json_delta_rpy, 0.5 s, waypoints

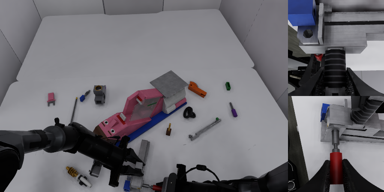R 170 -26 43, 33 63 -70, 94 -27 20, 15. L 220 34 87, -22 -76 -62, 96 -26 -2, 24. Camera 7 37 688, 63 -5 -77, -8 -100 0

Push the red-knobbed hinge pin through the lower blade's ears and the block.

{"right": {"position": {"x": 6.0, "y": 17.9, "z": 0.7}, "rotation": {"roll": -0.1, "pitch": 0.0, "yaw": 0.2}, "grip": 0.00}, "left": {"position": {"x": 0.3, "y": 0.3, "z": 0.0}, "grip": 0.00}}
